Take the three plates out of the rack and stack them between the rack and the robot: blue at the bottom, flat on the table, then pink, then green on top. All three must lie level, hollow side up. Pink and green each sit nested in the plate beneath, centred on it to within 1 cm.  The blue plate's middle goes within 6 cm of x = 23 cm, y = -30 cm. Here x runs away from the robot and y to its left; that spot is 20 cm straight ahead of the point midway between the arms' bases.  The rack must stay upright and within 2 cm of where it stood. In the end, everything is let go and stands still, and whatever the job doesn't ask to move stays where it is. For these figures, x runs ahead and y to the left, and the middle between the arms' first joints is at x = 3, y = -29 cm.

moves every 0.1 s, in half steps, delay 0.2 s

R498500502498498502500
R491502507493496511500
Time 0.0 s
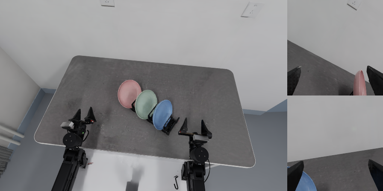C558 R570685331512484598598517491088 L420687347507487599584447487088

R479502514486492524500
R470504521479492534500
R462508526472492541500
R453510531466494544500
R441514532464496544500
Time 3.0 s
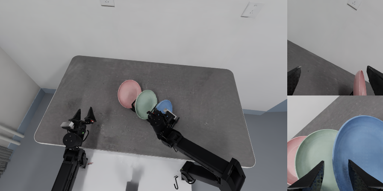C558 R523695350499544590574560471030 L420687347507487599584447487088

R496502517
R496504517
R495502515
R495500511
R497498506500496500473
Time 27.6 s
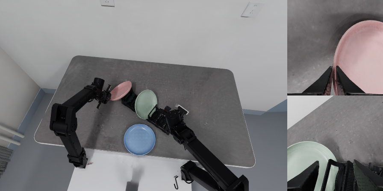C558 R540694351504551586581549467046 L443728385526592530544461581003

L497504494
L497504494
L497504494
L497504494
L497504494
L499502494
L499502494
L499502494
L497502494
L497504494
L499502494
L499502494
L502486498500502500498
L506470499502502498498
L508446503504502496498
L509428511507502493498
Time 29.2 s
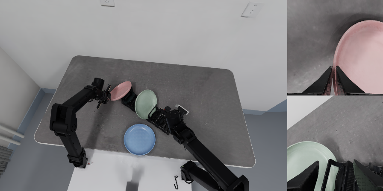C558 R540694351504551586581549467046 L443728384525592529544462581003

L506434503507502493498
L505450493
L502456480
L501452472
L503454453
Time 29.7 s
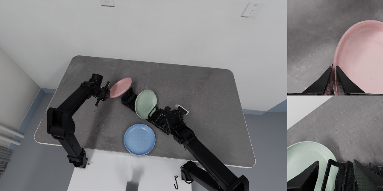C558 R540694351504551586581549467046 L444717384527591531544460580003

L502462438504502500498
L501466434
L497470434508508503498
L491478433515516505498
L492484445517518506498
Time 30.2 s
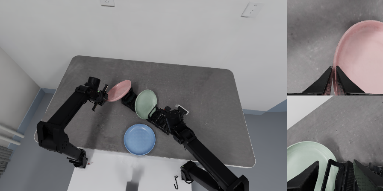C558 R540694351504551586581549467046 L444708370528591532546458578003

L492486446521524508498
L492488441525530511498
L496490438529532513498
L500492440531534513498
L504496441529534513498
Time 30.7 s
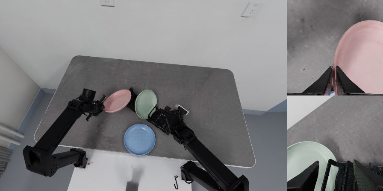C558 R540694351504551586581549467046 L441706354528588538562453563003

L510498443529534513498
L519502446531532511498
L525504449531532511498
L538508456531530511498
L546512461531530511498
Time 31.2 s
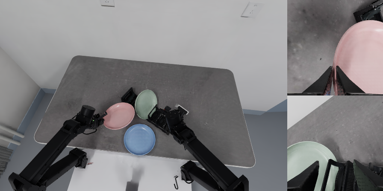C558 R540694351504551586581549467046 L444707337530583548581451533003

L555514472529526507498
L560514480529524505498
L544502493522514500498
L546506497518508498498
L558516494516506498498
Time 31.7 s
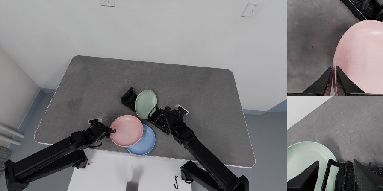C558 R540694351504551586581549467046 L455714327535577554591458500003

L561522490514508499498
L542506498510502495498
L534502502507498491498
L532508501505496491498
L532510499503496492498
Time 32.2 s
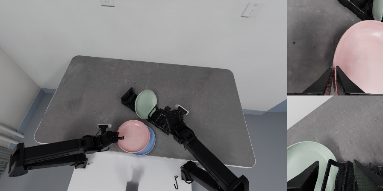C558 R540694351504551586581549467046 L465720324536574557592463489003

L528504499503496492498
L524500502503496492498
L520500502503496494498
L516500502503496494498
L516498502503496494498
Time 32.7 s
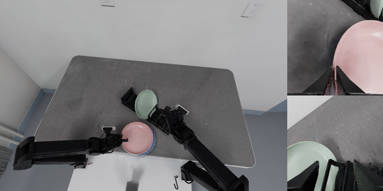C558 R540694351504551586581549467046 L470724322536573557592463489003

L516498502501498494498
L518498502501498494498
L515494505501498492498
L511490505503496492498
L509490505503496494498
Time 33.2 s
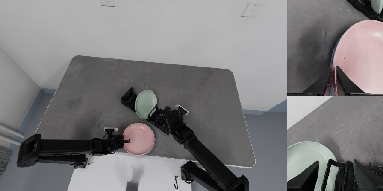C558 R540694351504551586581549467046 L473727322536574557592463489003

L507490505503498494498
L507490505501498494498
L507490505501498494498
L507490505501498494498
L506490503501498494498
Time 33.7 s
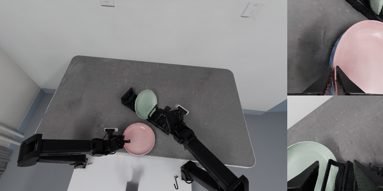C558 R540694351504551586581549467046 L473727322536573558592463490003

L506490503
L506490503
L506490503
L506490503
L506492503
L504494504
L502494502
L502496502
L502496502
L502496502
L502496502
L502496502
L502496502
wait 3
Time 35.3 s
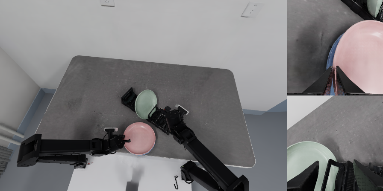C558 R540694351504551586581549467046 L474726322537572558591460490003

hold
L504510502500500504498
L506520501499500506498
L506524501
L504524502
L500522500
L498518500
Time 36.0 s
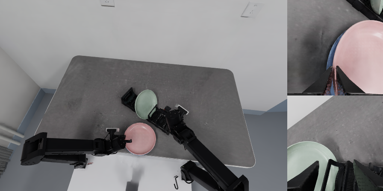C558 R540694351504551586581549467046 L475729322535573558592463491003

L500510500
L500506500
L500504496498502502514
L499504494498502504511
L497500494498502504513
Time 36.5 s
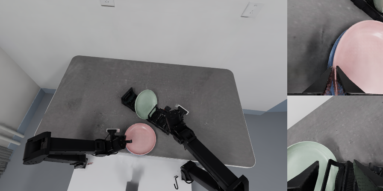C558 R540694351504551586581549467046 L475731323536573559592462491004

L491500495498502504507
L486482497498502502513
L480468500498502504510
L468454505502500504511
L459450508507498505507
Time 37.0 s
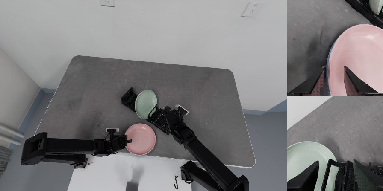C558 R540694351504551586581549467046 L475727322537572559592461491026

L459456508507498505500
R486498503 L452462517513494505505
R471496509 L444464524518492502505
R465494512 L439462528522492502500
R481498506 L457484516513496505500
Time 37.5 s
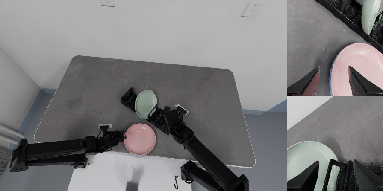C558 R538693351503551586581549468046 L467713326536566566591458492038

R471494507 L458486518513496505505
R455492513 L446482526516494502505
R443494514 L439472532522492500500
R467496509 L462488518515496505500
R465498508 L466488518512498503500
